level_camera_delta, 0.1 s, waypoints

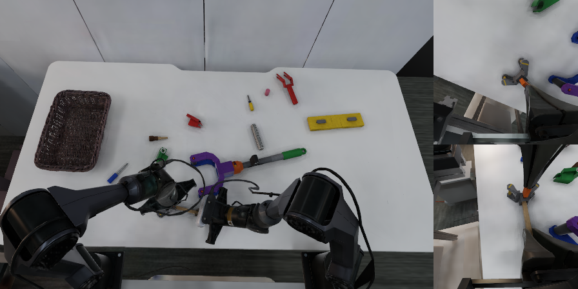R -29 882 162, -70 69 17, 24 0 97, 9. L -112 831 185, 1 100 1, 87 -2 50, 0. Camera 903, 2 91 41, 100 -3 0

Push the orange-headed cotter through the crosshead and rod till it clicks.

R499499499500500501491 L496509497500500501500
